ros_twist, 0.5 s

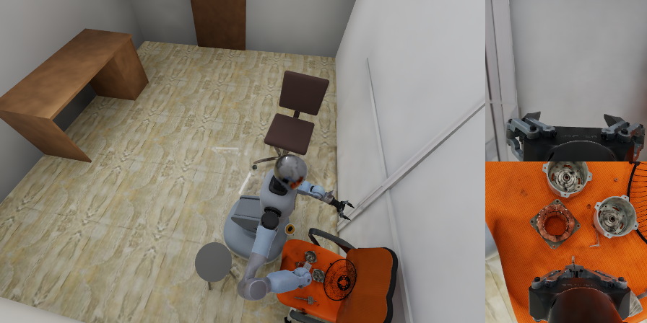R 312 -337 47, 16 12 -98, 96 -23 12, 3. L 544 199 169, 96 -16 -23, -16 -99 1, 103. Camera 20 -667 1760, -21 52 -83, 93 37 0

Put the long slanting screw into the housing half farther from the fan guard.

right_twist: {linear: {x: 0.044, y: 0.106, z: 0.046}, angular: {x: -0.02, y: 0.04, z: -0.08}}
right_gripper: {position: 0.000}
left_twist: {linear: {x: 0.000, y: 0.000, z: 0.000}, angular: {x: 0.00, y: 0.00, z: 0.00}}
left_gripper: {position: 0.103}
